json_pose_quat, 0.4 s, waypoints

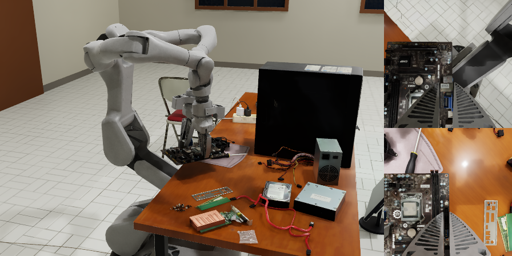R 459 -127 99, 4 6 -100, 74 -67 -1, 9. L 333 -43 107, -15 -16 -98, -74 67 1, 28. Camera 970 -1662 807, -33 88 -34, 94 35 0
{"right": {"position": [0.459, -0.127, 0.099], "rotation": [0.020, -0.913, -0.406, -0.033], "gripper": 0.009}, "left": {"position": [0.333, -0.043, 0.107], "rotation": [0.103, 0.405, -0.908, 0.043], "gripper": 0.028}}

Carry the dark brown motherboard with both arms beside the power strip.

{"right": {"position": [0.466, -0.074, 0.108], "rotation": [0.019, -0.912, -0.407, -0.038], "gripper": 0.000}, "left": {"position": [0.338, 0.010, 0.113], "rotation": [0.097, 0.404, -0.909, 0.045], "gripper": 0.000}}
